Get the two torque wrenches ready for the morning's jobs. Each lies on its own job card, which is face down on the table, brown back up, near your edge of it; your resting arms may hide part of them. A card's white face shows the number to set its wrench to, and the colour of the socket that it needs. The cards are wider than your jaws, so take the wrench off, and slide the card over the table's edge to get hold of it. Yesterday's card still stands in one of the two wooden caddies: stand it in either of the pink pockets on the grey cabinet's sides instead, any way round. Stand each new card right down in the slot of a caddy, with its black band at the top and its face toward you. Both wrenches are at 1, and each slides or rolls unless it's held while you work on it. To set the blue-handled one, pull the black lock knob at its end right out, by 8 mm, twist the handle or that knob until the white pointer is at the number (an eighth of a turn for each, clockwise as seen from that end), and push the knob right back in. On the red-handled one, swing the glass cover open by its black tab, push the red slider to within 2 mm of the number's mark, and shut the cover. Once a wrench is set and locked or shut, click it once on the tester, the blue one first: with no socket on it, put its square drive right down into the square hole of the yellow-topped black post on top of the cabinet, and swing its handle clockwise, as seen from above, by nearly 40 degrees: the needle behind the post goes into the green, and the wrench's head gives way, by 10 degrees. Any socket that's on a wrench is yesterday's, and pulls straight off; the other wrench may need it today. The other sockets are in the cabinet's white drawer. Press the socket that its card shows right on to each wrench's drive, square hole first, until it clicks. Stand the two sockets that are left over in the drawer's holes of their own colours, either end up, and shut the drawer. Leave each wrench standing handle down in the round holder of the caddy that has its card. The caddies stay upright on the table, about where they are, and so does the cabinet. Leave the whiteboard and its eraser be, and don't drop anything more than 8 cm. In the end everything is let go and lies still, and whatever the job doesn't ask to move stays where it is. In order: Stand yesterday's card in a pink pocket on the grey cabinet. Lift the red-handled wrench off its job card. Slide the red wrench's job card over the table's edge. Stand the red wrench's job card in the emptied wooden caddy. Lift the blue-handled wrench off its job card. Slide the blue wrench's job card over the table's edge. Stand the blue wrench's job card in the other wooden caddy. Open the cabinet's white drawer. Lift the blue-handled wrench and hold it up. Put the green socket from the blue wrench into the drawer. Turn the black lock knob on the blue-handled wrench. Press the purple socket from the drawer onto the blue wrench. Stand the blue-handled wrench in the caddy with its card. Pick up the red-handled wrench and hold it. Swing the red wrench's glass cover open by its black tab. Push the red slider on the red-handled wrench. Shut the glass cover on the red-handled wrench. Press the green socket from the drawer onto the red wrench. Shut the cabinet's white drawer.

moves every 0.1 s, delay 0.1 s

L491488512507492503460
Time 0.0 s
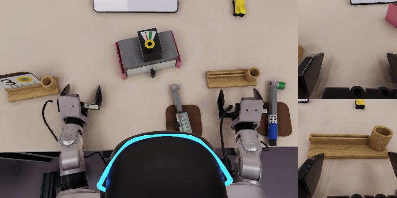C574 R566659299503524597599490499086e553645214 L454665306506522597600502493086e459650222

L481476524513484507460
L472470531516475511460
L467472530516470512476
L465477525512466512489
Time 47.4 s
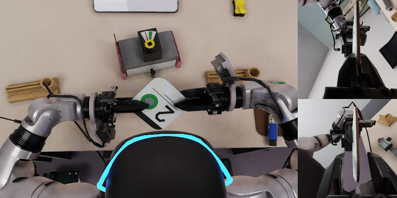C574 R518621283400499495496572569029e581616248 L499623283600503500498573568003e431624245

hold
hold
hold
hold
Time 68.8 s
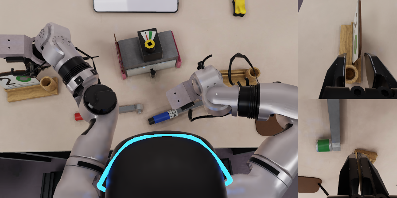C574 R541653301514597518461489591000e568598270 L422642312429569487482501598024e475613278

R559515503494507507500
R557513493489520515500
R550507494490526519500
R547503495493531521500
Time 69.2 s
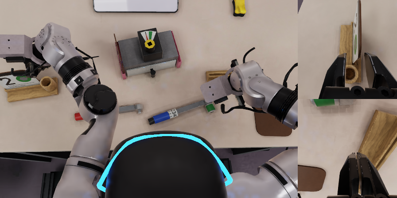C574 R563657302508599510475493596000e576597260 L422642312429569487482501598024e475613278

R547501497496533520500
R546499499499532517500
R546497501500529514500
R539498499500523510500
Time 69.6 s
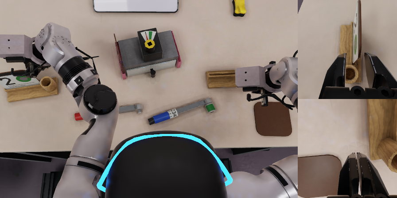C574 R580659301489599504514497599000e579598256 L422642312429569487482501598024e475613278

R532501496498518507500
R525504491497514504500
R522505488496512503500
R514503490497507502500
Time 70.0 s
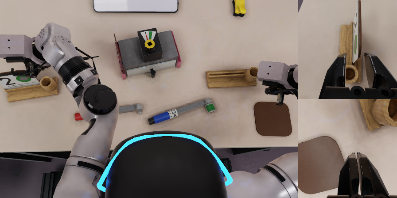C574 R590660300483598504534502594000e578602258 L422642312429569487482501598024e475613278

R508501495498504501500
R504500497
R503501497
R503500497
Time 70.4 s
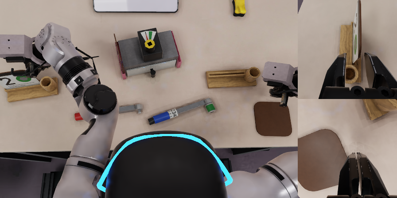C574 R593660299482598503538504593000e578603258 L422642312429569487482501598024e475613278

R503500498
R503500498
R502500498
R500501498
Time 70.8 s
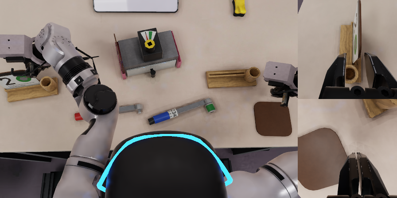C574 R593660299482598503539504592000e578603258 L422642312429569487482501598024e475613278

hold
hold
hold
hold
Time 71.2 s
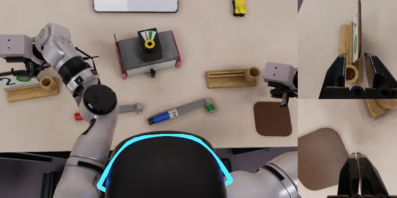C574 R593660299481598503539505592000e578604258 L422642312429569487482501598024e475613278

R501503500
R501506500500499500500
R501508500
R500508501
R500508501501499500500
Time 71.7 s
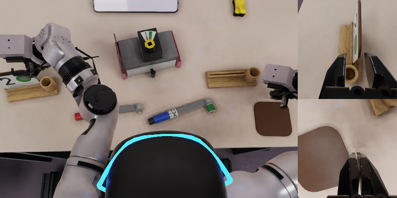C574 R593662298481598502538505592000e578605258 L422642312429569487482501598024e475613278

R499506502
R500506501
R499507501
R500509501501499500500
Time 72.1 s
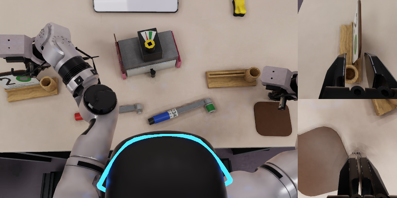C574 R593664298481598502537505593000e577606259 L422642312429569487482501598024e475613278

R500510501
R500500500
R500500500500500500500
R498501499
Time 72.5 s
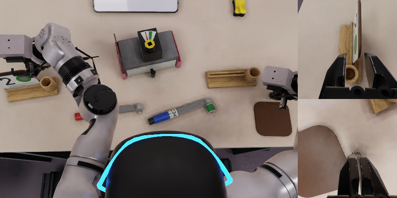C574 R594665299482598504538503593000e577607259 L422642312429569487482501598024e475613278

hold
hold
hold
R499502500
R499504500
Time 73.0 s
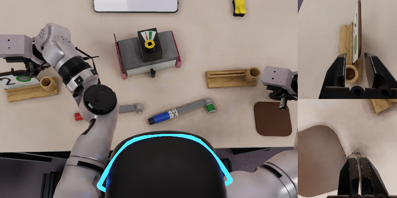C574 R594665298482598504538503593000e577607259 L422642312429569487482501598024e475613278

R498504493
R497503485
R494504480
R494503478498498501500
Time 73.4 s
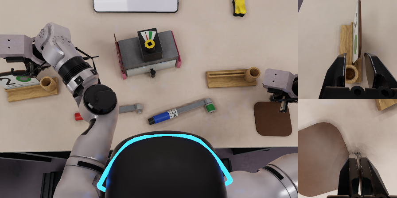C574 R594665296482598506538502593000e579605256 L422642312429569487482501598024e475613278

R494504478
R494504478
R495504485
R495504486
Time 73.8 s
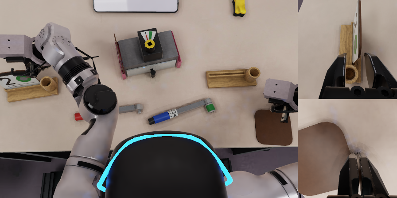C574 R594665290482598506536502593000e582601250 L422642312429569487482501598024e475613278

R496504485
R496503483497499501500
R497503487497499501500
R498503489
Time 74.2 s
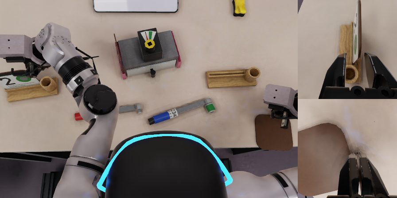C574 R593664286481598505536502593000e582598247 L422642312429569487482501598024e475613278

R498503488
R498503486
R498505486
R498505487
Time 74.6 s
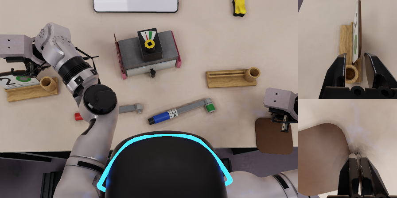C574 R593664284481598505535502593000e583597246 L422642312429569487482501598024e475613278

R498505489
R499505490496500500500
R499504492496500500500
R499503492497500500500
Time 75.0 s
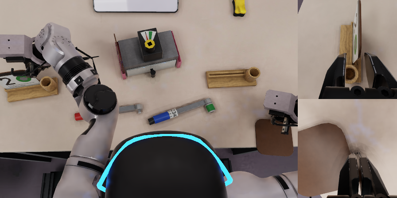C574 R593664283481598506536501593000e583596245 L422642312429569487482501598024e475613278

R500500500500500500500
hold
hold
hold
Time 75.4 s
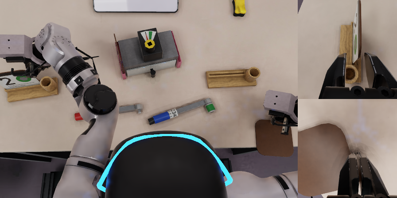C574 R593664282481598505536502593000e583596245 L422642312429569487482501598024e475613278

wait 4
R500490501
R500478502
R483477501501488507536
R468482499503476513536
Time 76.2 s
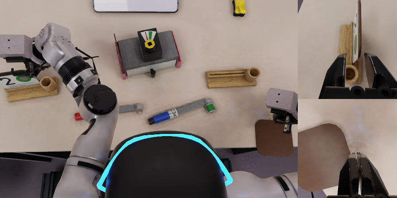C574 R592661283480598505535502594005e583595244 L422642312429569487482501598024e475613278

R456487496504467518526
R455488493505465518508
R455492485504465519500
R455496479503464520500
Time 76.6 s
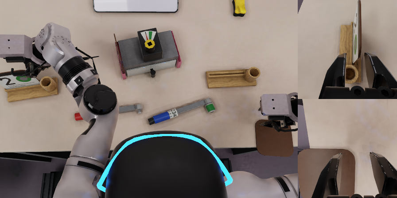C574 R579657281460592497499503600036e583595243 L422642312429569487482501598024e475613278

R454498472503465522500
R455499466503466523500
R454500459503469526500
R453502455503472529500
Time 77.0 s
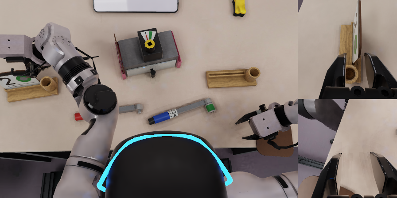C574 R564658271442579479460495591036e583599245 L422642312429569487482501598024e475613278

R456505454503483530500
R461507456502493529500
R471509467502506523500
R478510477502514518500
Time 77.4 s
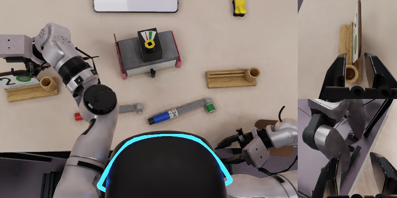C574 R550663255422555469451477584036e583606243 L422642312429569487482501598024e475613278

R487512488504523512500e501520471
R493514495505527509500e500519467
R502514506509532505500
R508513513512534502500
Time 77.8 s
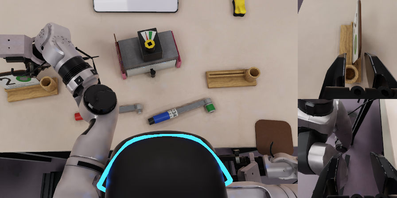C574 R546669247409541496483471594036e584614233 L422642312429569487482501598024e475613278

R516512511513536499500
R520511511513536497500
R526508509514535494500
R529506507515534491500
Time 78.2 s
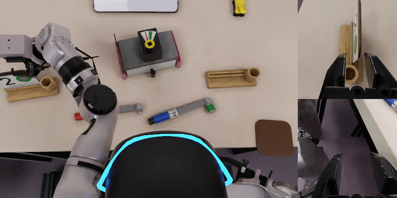C574 R551673249418538543526457587036e582618220 L422642312429569487482501598024e475613278

R533503502516533488500
R535500500517532486500
R537496497517530483500
R539494494517528480500
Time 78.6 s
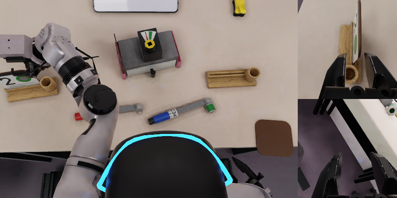C574 R562675248451536579550437559036e577619209 L422642312429569487482501598024e475613278

R539492492516526476500
R539490491515524474500
R537488492514521472500
R535487493513519471500
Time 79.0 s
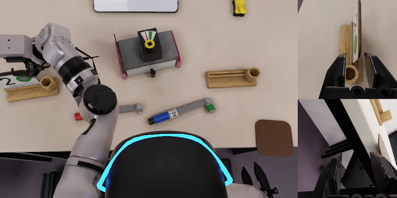C574 R575673246490526596543414528036e572620201 L422642312429569487482501598024e475613278

R529488498510515473500
R525490502507513475500
R521490506506510478500
R518490508507509479500
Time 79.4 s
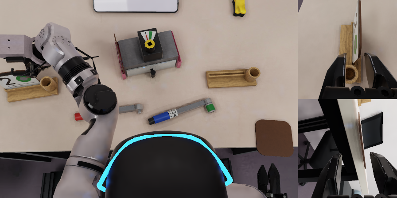C574 R584670246516512598517402509036e568623199 L422642312429569487482501598024e475613278

R510493504504505486500
R504498500501502494500
R500499497
R498500498
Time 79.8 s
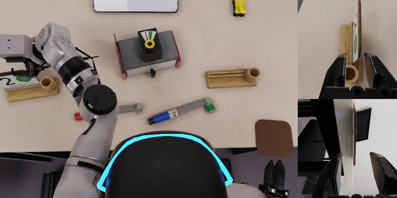C574 R588668249523503597502400503036e566625199 L422642312429569487482501598024e475613278

R497500498
R497500498
R498500498
R498500499
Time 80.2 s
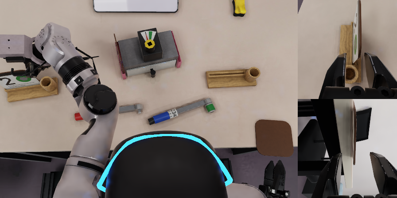C574 R588668248523503597502400503036e566625199 L422642312429569487482501598024e475613278

hold
hold
hold
hold
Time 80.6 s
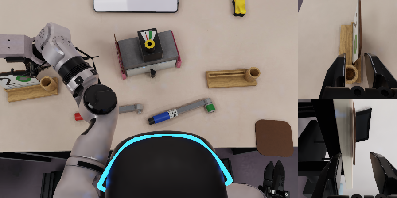C574 R588668248523503597503400503036e566625199 L422642312429569487482501598024e475613278

hold
R502500506
R504500512
R506500517
R508499518
R509499518
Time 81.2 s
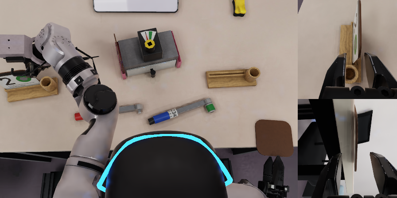C574 R588669252521504598503400504036e567625200 L422642312429569487482501598024e475613278

R509499518
R507499512
R505498505
R504498502
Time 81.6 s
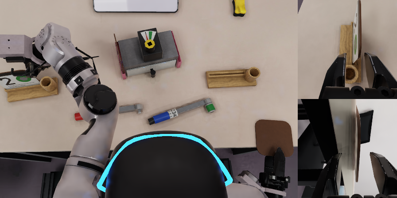C574 R590669257521504598503400504036e568626202 L422642312429569487482501598024e475613278

R503498502
R503499501500502499464
R503498501500502499464
R502499501501501500478
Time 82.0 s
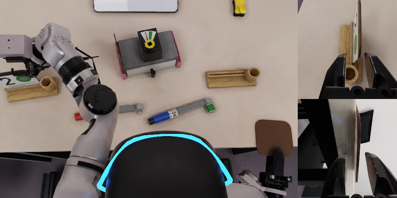C574 R590668257522504597502400504013e568626202 L422642312429569487482501598024e475613278

hold
hold
hold
hold
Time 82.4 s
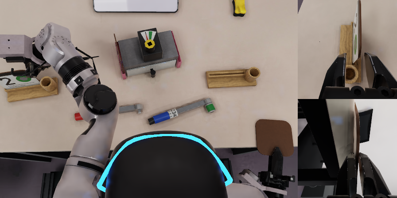C574 R590668257523504597503400503003e569626202 L422642312429569487482501598024e475613278

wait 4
R500491500
R500482500
R500475502
R500472505
R487477519500495503498
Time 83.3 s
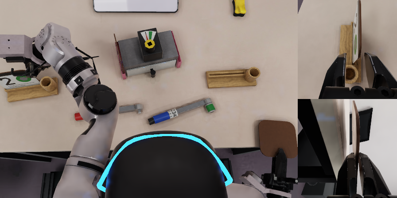C574 R591663256523505597503400505003e569621200 L422642312429569487482501598024e475613278

R474482532497491507498
R460482544496487513498
R453480547495485518498
R447477547495485525498
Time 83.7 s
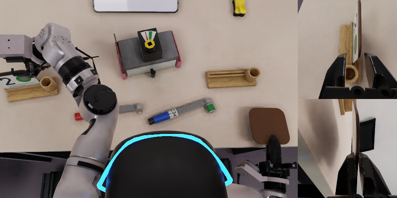C574 R582657266512512599512401511003e572616200 L422642312429569487482501598024e475613278

R445477546495485530498
R446476543495485533498
R448476540495484535498
R450478533493483536498
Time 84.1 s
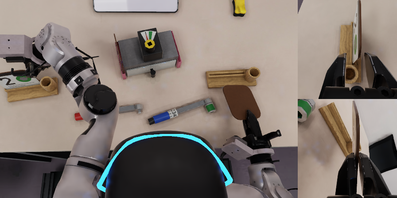C574 R565650282488520597542413524003e577615206 L422642312429569487482501598024e475613278

R452479528492483536498
R454483521489482534498
R455487516487482532498
R456490510484480530498
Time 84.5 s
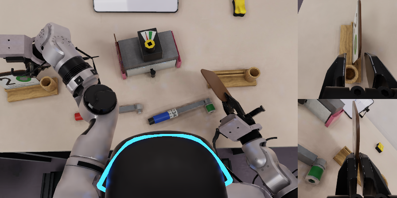C574 R550645292461522589567440544003e580617214 L422642312429569487482501598024e475613278

R458493505482479529498
R461493501481477527498e502509523
R462491498481476526498e501510524
R465488495481475524498
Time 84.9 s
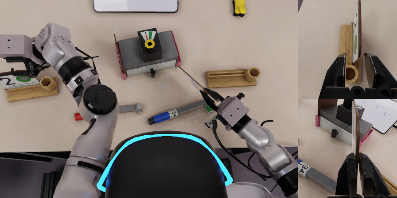C574 R537643294432522570566477571003e582620223 L422642312429569487482501598024e475613278

R467487491480474523498
R471485488481474521498
R474483486482474519498
R480483486484477516498
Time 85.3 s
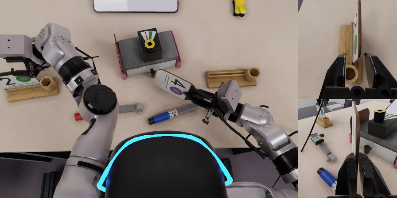C574 R526639293410513541542512590003e581622233 L422642312429569487482501598024e475613278

R484483487486479514498
R488483487488481513498
R489482488489482512498
R493487492494489508498
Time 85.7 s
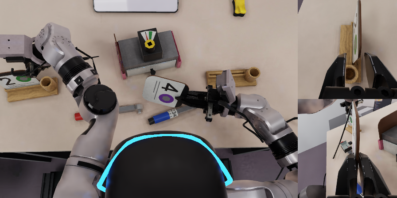C574 R521635289401503515515534593003e580623240 L422642312429569487482501598024e475613278

R496491497498495504498
R498493499
R499493501
R499493501503499501498
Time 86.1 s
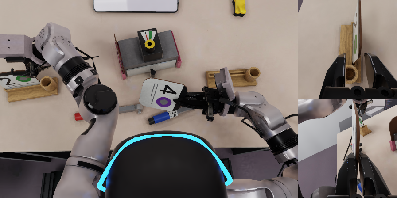C574 R520634288400499510508540591003e580623241 L422642312429569487482501598024e475613278

R499493501503499501498
R499494501
R499495501
R499496500
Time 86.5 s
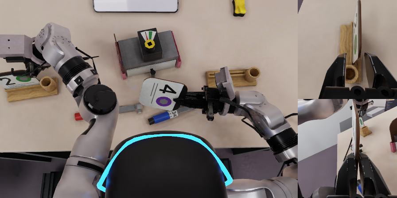C574 R520633288400498509508539592003e580623242 L422642312429569487482501598024e475613278

R500498500
hold
hold
hold
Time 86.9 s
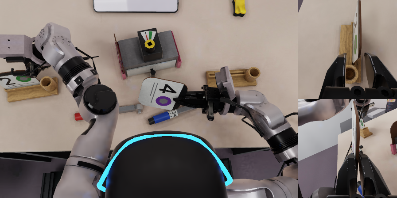C574 R520632288400497508507538592003e580623242 L422642312429569487482501598024e475613278

hold
R498505511497500490498
R495510521495499479498
R498517526493501468498
R504524527493503462498
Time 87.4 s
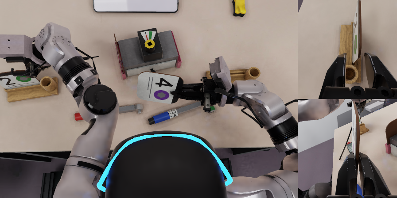C574 R518631293401511507510536593003e579619248 L422642312429569487482501598024e475613278

R513525526497504459498
R520524526500504458498
R529521524503504457498
R535516523505503457498
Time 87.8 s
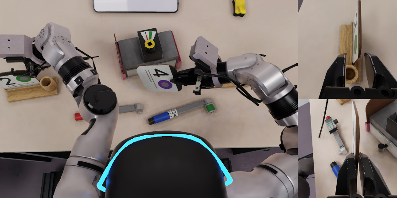C574 R519634302417554509526525593003e575609260 L422642312429569487482501598024e475613278

R545508522506501457498
R554502523506501457498
R564493529508500459498
R570487534510499461498
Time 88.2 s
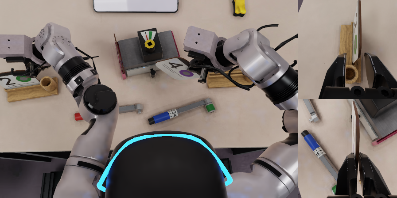C574 R530632309451586514529500596003e571598267 L422642312429569487482501598024e475613278

R568493529506493463498
R564500521501488463498
R552509507494487469498
R541512498489488475498
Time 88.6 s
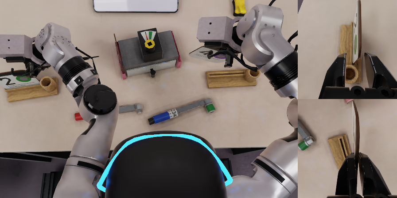C574 R549629318488598517514485598003e568591268 L422642312429569487482501598024e475613278

R533513492487490479498
R530512492487490480498
R522506495492494487498e494494503
R513501500497498493498e496493501
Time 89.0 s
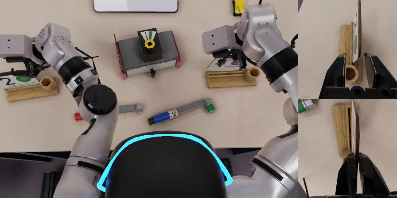C574 R558635316510599501497499600003e566591270 L422642312429569487482501598024e475613278

R506499501
R506501501
R504498503
R503498503
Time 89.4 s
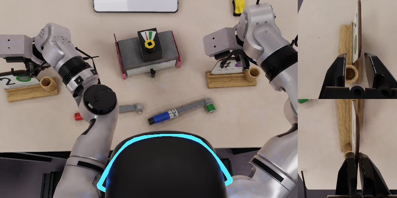C574 R560635315513599499496502600003e565590270 L422642312429569487482501598024e475613278

R503498503
R502499502
R501499501
hold
